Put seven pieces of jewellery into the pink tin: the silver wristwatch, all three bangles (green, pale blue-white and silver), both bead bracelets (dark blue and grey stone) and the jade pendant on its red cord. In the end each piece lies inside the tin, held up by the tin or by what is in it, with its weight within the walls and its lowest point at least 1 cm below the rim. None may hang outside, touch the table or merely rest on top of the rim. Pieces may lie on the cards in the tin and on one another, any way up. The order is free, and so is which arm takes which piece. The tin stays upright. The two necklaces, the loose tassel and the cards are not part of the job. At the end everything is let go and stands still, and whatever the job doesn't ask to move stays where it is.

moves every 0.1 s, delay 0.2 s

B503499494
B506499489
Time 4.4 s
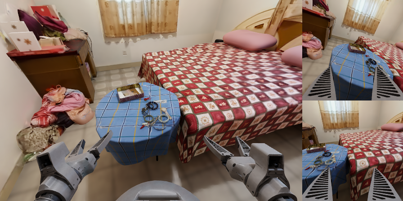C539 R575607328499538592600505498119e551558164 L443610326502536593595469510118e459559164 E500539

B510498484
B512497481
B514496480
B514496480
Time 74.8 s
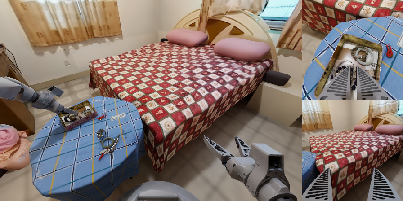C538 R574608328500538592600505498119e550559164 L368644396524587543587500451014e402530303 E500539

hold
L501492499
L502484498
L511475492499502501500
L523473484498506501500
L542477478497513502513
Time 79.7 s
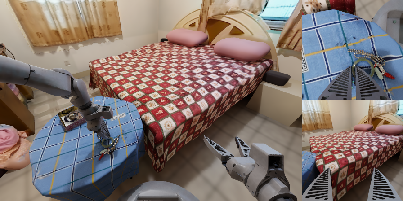C538 R574608328500538592600505498119e550559164 L434651355515599501510500400008e402502298 E500539

L499495500
hold
L499500498
L499501498
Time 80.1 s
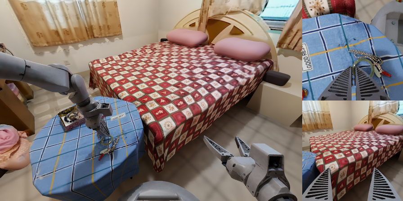C538 R574608328500538592600505498119e550559164 L434648355515599502510500400008e402500296 E500539

L499501498
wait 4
L500490500500498499505
L500479500500496499500
L500464503501492498500
L499454504501489497500
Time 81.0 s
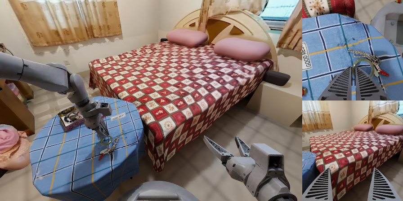C538 R574608328500538592600505498119e550559164 L434644354516599501512499401008e400498293 E500539

L489459513502487497500
L479469522502487497500
L463485533502482497500
L453495542503477496500
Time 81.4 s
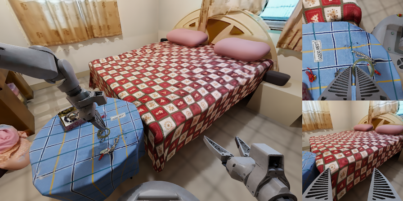C538 R574608328500538592600505498119e550559164 L430630357520598505529499404008e396494287 E500539

L447500545503474495500
L443503546504472495500
L441504546504471496500
L441505544504472496500
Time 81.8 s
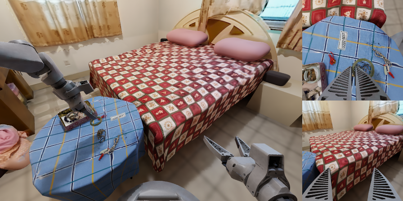C538 R574608328500538592600505498119e550559164 L411627375523596517560500420008e395498288 E500539

L442505544504474497500
L442506543504475498500
L450511537503480499500
L458516530502484500500
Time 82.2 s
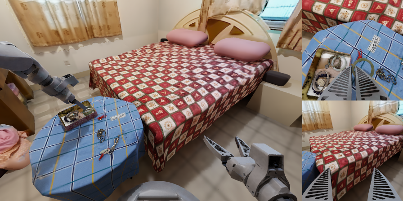C538 R574608328500538592600505498119e550559164 L389627393520593532586499448008e398506295 E500539

L476528518501489500500
L488539509501491500500
L495537502501495501500
L498529499
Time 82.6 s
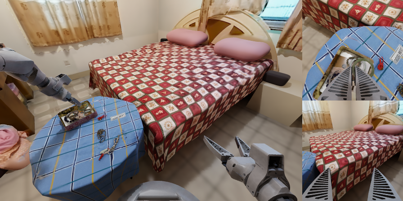C538 R574608328500538592600505498119e550559164 L378635402515591538594499465008e404515303 E500539

L501518500
L499512501
L500507503
L500505503
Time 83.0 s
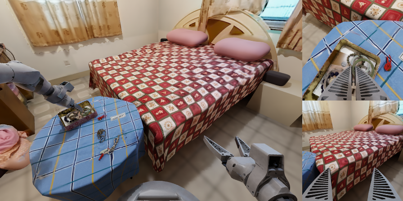C538 R574608328500538592600505498119e550559164 L377644401513592538594500466008e405521304 E500539

L501503503500499500515
L501502503500500500515
L501501502500500500510
hold
